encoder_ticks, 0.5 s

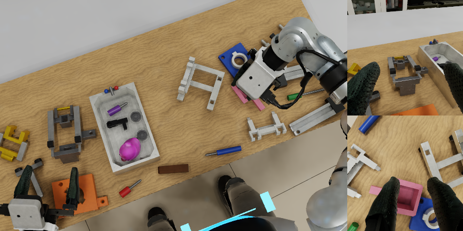R joints -52 -59 45 27 15 -20 87, 293 -164 106, -9 49 -87, 88 44 16, 32. L joints 37 60 38 -26 -61 17 -28, 266 245 159, 88 -42 -22, -42 -91 4, 74. Camera 85 78 951, 24 -10 -97, -38 -92 0
1456,1378,2564,2356,2223,1818,3033,32,2467,2734,2477,1754,1356,2239,1730,74

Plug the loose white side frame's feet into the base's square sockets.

1293,1369,2852,2511,2315,1474,3094,31,2467,2734,2477,1754,1356,2239,1730,74
